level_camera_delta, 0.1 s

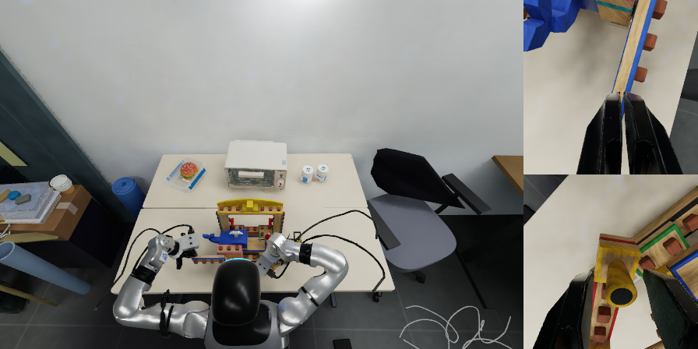R 52 913 321, -1 100 -1, -76 0 65, 35. L -245 891 336, 48 87 13, 26 0 -97, 2. Camera 1030, 0 78 63, 100 -1 0

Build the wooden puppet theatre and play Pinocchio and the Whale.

R501506500501499499486 L500500500500500500499
